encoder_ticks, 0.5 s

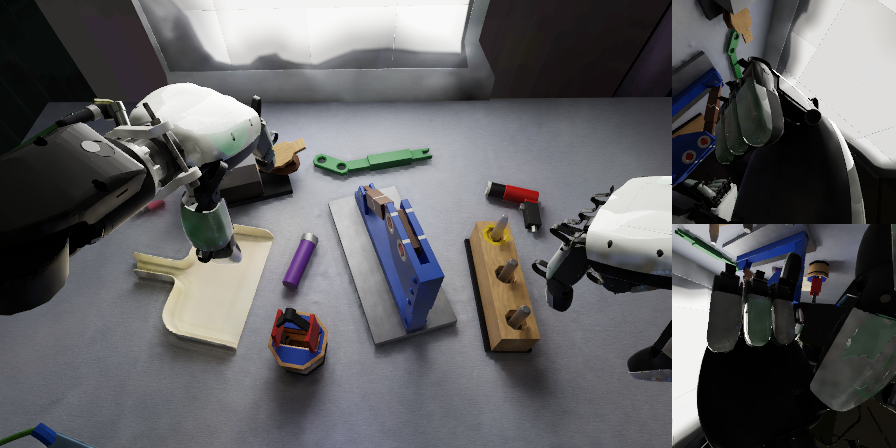R joints -35 -24 33 -58 9 -2, 290 -194 141, -46 53 -71, -84 -52 15, 59, tips 47 112 71, 48 29 76, 23 73 8, 36 71 -7, 49 71 -22. L joints 25 -47 43 -71 -27 131, 441 142 149, 2 -43 -90, 95 -28 15, 95, tips 20 -133 77, 22 -11 83, 18 -73 13, 35 -70 1, 50 -70 -13. Camera 166 30 500, 57 2 -82, -2 -100 -4
1648,1780,2429,1388,2148,2027,59,47,112,71,48,29,76,23,73,8,36,71,-7,49,71,-22,2333,1510,2539,1235,1743,3544,95,20,-133,77,22,-11,83,18,-73,13,35,-70,1,50,-70,-13

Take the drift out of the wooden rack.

1614,1739,2532,1489,2245,1994,29,48,100,69,48,43,73,23,73,8,36,71,-7,49,71,-22,2333,1510,2539,1235,1743,3544,95,20,-133,77,22,-11,83,18,-73,13,35,-70,1,50,-70,-13
